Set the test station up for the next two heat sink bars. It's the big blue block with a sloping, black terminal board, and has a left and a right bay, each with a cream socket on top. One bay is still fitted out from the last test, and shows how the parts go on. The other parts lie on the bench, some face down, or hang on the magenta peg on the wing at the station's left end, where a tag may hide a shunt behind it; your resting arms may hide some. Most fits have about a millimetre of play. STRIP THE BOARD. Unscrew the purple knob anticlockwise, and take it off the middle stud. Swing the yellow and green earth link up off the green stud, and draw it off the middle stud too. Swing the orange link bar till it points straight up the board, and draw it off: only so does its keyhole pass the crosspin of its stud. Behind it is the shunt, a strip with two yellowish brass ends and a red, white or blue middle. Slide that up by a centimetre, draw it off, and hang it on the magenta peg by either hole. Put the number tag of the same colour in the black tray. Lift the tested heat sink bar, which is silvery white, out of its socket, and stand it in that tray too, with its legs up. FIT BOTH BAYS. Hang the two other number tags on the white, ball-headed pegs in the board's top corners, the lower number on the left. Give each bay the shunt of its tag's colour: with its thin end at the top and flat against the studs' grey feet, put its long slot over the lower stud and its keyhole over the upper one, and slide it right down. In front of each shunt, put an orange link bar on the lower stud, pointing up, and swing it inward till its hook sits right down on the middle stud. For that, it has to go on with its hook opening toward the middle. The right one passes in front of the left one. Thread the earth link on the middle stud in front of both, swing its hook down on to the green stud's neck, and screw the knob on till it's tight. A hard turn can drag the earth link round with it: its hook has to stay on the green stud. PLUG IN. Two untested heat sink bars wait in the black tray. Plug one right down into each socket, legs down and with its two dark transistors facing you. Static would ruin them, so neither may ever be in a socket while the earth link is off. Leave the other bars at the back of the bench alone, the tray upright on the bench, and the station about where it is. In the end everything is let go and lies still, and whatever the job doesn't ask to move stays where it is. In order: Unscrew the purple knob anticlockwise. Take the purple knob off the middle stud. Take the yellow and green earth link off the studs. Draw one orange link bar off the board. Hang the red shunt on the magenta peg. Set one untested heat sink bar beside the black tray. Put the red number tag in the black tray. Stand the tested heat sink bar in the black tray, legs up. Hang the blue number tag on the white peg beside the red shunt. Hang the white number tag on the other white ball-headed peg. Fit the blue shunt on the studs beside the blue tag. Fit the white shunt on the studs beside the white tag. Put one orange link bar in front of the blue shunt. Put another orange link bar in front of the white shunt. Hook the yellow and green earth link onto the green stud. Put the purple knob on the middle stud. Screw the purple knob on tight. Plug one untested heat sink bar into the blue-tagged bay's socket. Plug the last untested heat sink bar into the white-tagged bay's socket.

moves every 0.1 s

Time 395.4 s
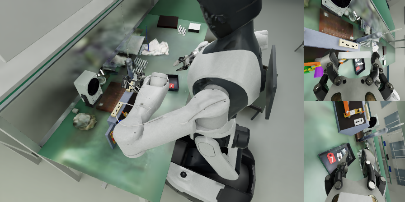C552 R537702479416534458450423539036e658647478 L470683428445556562519435574100e481636313

L477494477495503514490
L481495481496502511490
L481497479495500511490e502482488
L478497475493500514490e502480487
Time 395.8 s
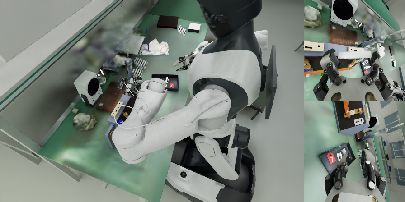C552 R537702479416534458450423539036e658647478 L463683419437550560531446578100e482631307

L481496481495500511490
L483499480494499511490
L480500474491499514490
L485501481493499509490
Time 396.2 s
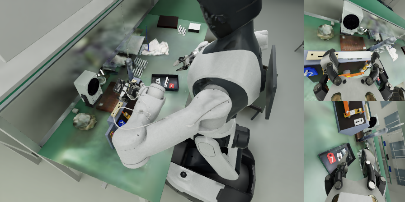C552 R537702479416534458450423539036e658647478 L456683410429545554538460583100e483627303

L486502481492498508490
L483502476489497512490e499488501
L487501483493497508490e498486504
L489502487493498507490
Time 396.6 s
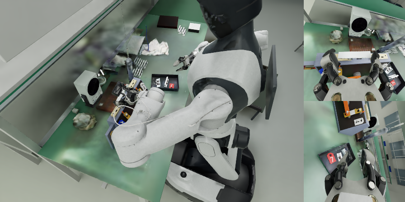C552 R537702479416534458450423539036e658647478 L451685402422543546539475589100e483624303

L489502485491498508490
L490504484491497507490
L493500492496498505490e496489508
L495501493496499503490e496486511
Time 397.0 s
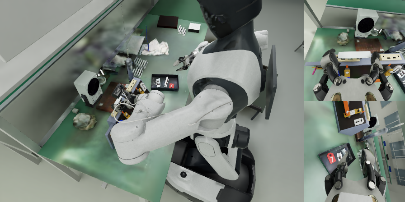C552 R537702479416534458450423539036e658647478 L448688397418541539538487592100e482622305

L494499493495499504490
L493499493495498504490
L495501495496498503490e497491510
L496501496497499502490e496487512
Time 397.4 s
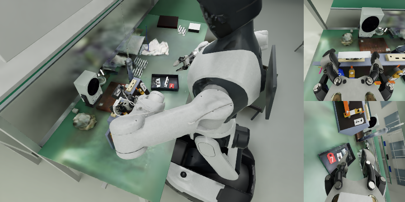C552 R537702479416534458450423539036e658647478 L446689393416541535536495593100e481619308

L496497497497500503490
L495497496497499503490
L496499497497499503490e497490511
L497500498e497486514
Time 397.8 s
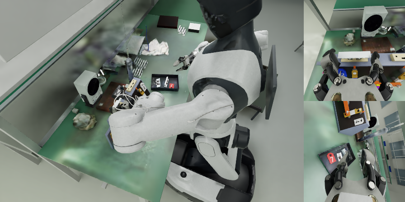C552 R537702479416534458450423539036e658647478 L446690392414540532535500594100e480617311

L497496501
L497495501
L498496501
L499497501
L499497501
L499498501
L499498501
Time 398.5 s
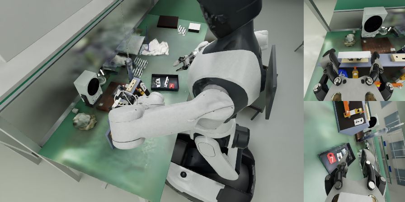C552 R537702479416534458450423539036e658647478 L445689392414539532535501594100e480615313

hold
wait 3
L500501500
L500503500500500499490
L501504499e498489512
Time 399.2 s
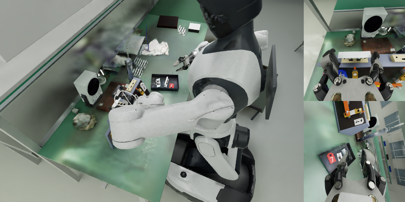C552 R537702479416534458450423539036e658647478 L445690392414540532535500594100e480614313

L501504499499500499490e498485516
L499501500
L499502500
L500504499e499490514
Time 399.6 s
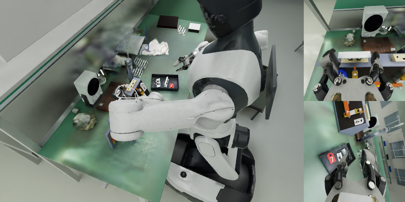C552 R537702479416534458450423539036e658647478 L445691392414541532534500594100e480610317

L501505499e499488518
hold
hold
hold
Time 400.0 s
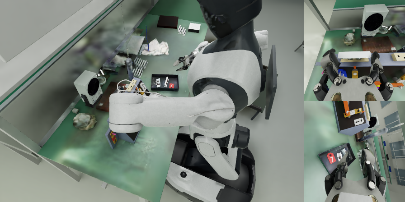C552 R537702479416534458450423539036e658647478 L445692392414540532535500594100e479607322

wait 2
L499501500
L499502500e500491512
L500503500e500489515
hold
L500502500
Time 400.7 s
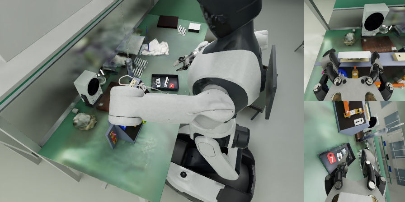C552 R537702479416534458450423539036e658647478 L445692392414540532535500594100e479605326

L500502500
L500504500e500495509
L500504499e501494511
L500503500
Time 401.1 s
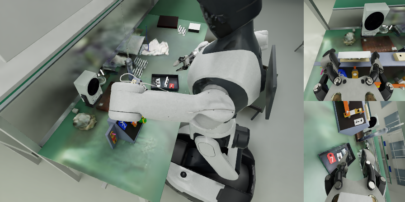C552 R537702479416534458450423539036e658647478 L445693392414540532535500594100e479604328

L500502500
L500503500
L501504500
L501504499e500498507
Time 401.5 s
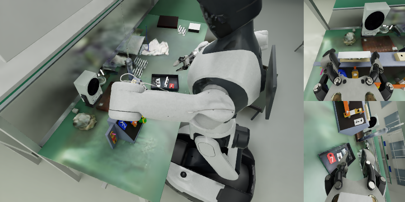C552 R537702479416534458450423539036e658647478 L445694392414540532535500594100e479605329

L501502500e501497506
hold
hold
hold
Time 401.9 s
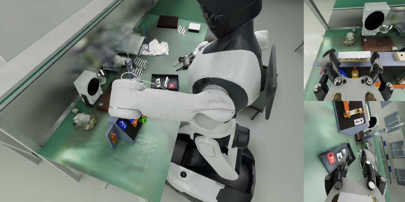C552 R537702479416534458450423539036e658647478 L445694392414540532535500594100e479604330

L500501500500500499514
L500501500500500499513
L500501499500500500510
hold
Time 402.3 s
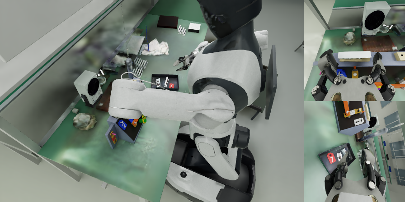C552 R537702479416534458450423539036e658647478 L445695392414541532535500594111e479604330

hold
hold
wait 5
R499501502494503495540 L503494499
R498501503488507491540 L507488498
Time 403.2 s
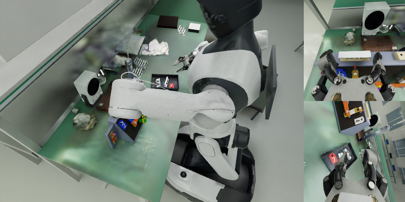C552 R537703479416536459447428546058e658647478 L446694391414541532535500594111e480603329

R497500504487508491540 L511482497
R497500503486507491540 L513478496
R497501504486508491529 L507477491501497492500
R496501504486508491514 L501478487503494485500e520460471
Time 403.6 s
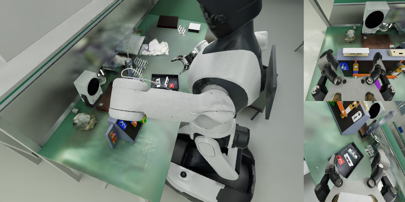C552 R537703480417539461445445563106e658648478 L450688388416546530533499594111e482597324

R497501503488507492500 L491473482505493488500e525461464
R498501503490506494500 L487473477504494491500
R498501502491505494500 L486475474504494491500
R498502502491506493500 L488482470506494491500
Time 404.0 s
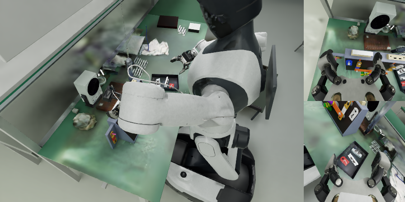C552 R536704482417541462447463576108e657649478 L446680380424559526523489597111e492584309

R498501502490506493500 L489490466507493491500
R498500501491505495500 L493495469506493492500
R498501502492505495500e498493508 L495500470506494494500
R498502502492505494500e497491510 L496507467507494494500
